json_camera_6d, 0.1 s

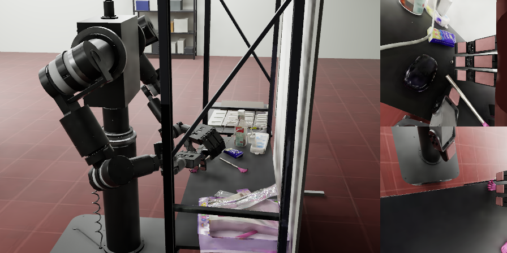R -54 244 1981, -59 21 78, 80 29 53, 117, tips -37 85 166, 67 208 225, 65 236 200, 61 255 168. L 100 161 2209, -16 83 -53, -95 2 32, 32, tips -23 -99 155, -33 -130 148, -40 -149 123, -39 -167 97. Camera 925, 0 -94 -34
{"right": {"position": [-0.054, 0.244, 1.981], "rotation": [0.121, -0.933, 0.338, 0.798, 0.294, 0.526], "gripper": 0.117, "thumb": [-0.037, 0.085, 0.166], "index": [0.067, 0.208, 0.225], "middle": [0.065, 0.236, 0.200], "ring": [0.061, 0.255, 0.168]}, "left": {"position": [0.100, 0.161, 2.209], "rotation": [-0.277, -0.552, -0.787, -0.947, 0.017, 0.321], "gripper": 0.032, "thumb": [-0.023, -0.099, 0.155], "index": [-0.033, -0.130, 0.148], "middle": [-0.040, -0.149, 0.123], "ring": [-0.039, -0.167, 0.097]}}

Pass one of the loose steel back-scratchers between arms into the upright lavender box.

{"right": {"position": [-0.054, 0.244, 1.981], "rotation": [0.120, -0.933, 0.339, 0.798, 0.294, 0.526], "gripper": 0.117, "thumb": [-0.036, 0.085, 0.166], "index": [0.067, 0.208, 0.225], "middle": [0.065, 0.236, 0.200], "ring": [0.061, 0.255, 0.168]}, "left": {"position": [0.099, 0.162, 2.210], "rotation": [-0.281, -0.541, -0.793, -0.948, 0.027, 0.318], "gripper": 0.020, "thumb": [-0.021, -0.100, 0.154], "index": [-0.034, -0.119, 0.139], "middle": [-0.041, -0.137, 0.114], "ring": [-0.039, -0.155, 0.088]}}
